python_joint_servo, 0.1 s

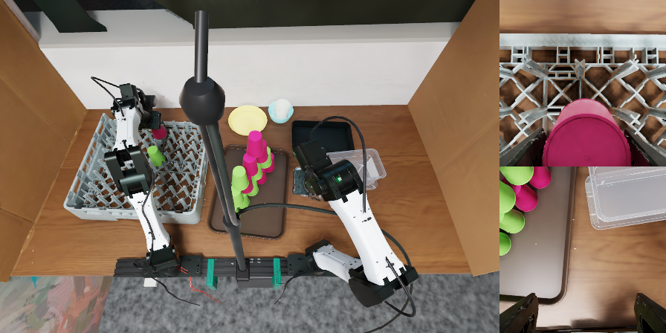R joints 29 60 83 -90 13 29, 182 -198 299, 44 -2 -90, -7 -100 -1, 60. L joints 14 129 121 -53 11 16, 542 370 154, 49 -5 -87, -6 -100 2, 47. Camera -180 -34 1010, 51 1 -86, 0 -100 -2
right.servo_j([0.504, 1.054, 1.454, -1.569, 0.221, 0.507])
right.gripper.move(0.060)
left.servo_j([0.252, 2.259, 2.108, -0.928, 0.190, 0.275])
left.gripper.move(0.047)

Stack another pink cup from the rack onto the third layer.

left.servo_j([0.188, 2.039, 2.097, -1.058, 0.184, 0.254])
left.gripper.move(0.036)
